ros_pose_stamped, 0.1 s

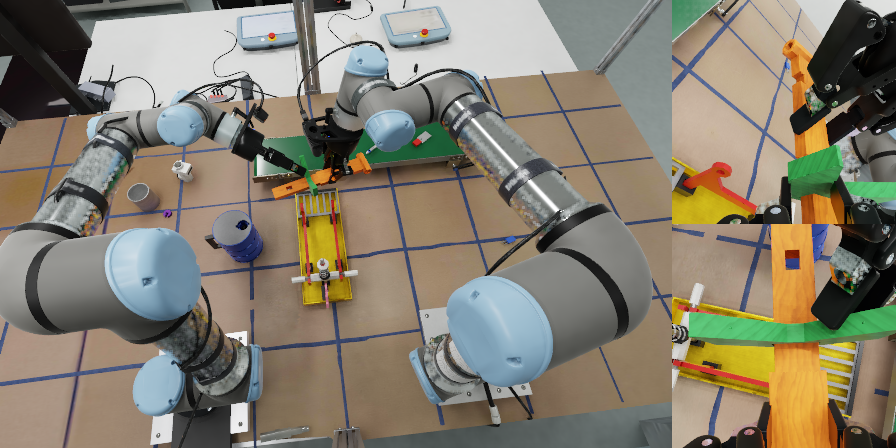R 452 -34 276, -7 26 -96, 97 25 0, 38. L 465 41 287, -34 -82 -46, -62 -17 77, 30. Camera -36 -11 1019, 42 -3 -91, -11 -99 -2
right_pose: {position: {x: 0.4518, y: -0.0341, z: 0.2755}, orientation: {x: -0.608, y: -0.782, z: -0.084, w: 0.110}}
right_gripper: {position: 0.0383}
left_pose: {position: {x: 0.4649, y: 0.0407, z: 0.2873}, orientation: {x: 0.764, y: -0.381, z: 0.034, w: 0.519}}
left_gripper: {position: 0.0297}

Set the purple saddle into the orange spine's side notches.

right_pose: {position: {x: 0.4516, y: -0.0341, z: 0.2755}, orientation: {x: -0.608, y: -0.782, z: -0.084, w: 0.110}}
right_gripper: {position: 0.0000}
left_pose: {position: {x: 0.4662, y: 0.0355, z: 0.2873}, orientation: {x: 0.764, y: -0.381, z: 0.034, w: 0.519}}
left_gripper: {position: 0.0004}
